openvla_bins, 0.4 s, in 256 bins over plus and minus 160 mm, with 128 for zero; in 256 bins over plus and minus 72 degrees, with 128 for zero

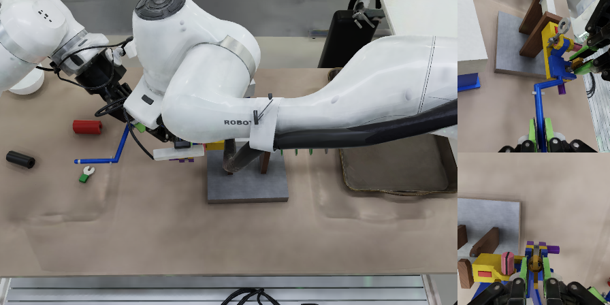R -91 -18 796, -1 52 86, -99 10 -7, 19. L -190 -63 851, 59 69 42, 6 48 -87, 10. Camera 858, 2 -51 -86

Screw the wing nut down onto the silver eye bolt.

128 128 128 128 154 173 1 128 128 128 128 128 128 0
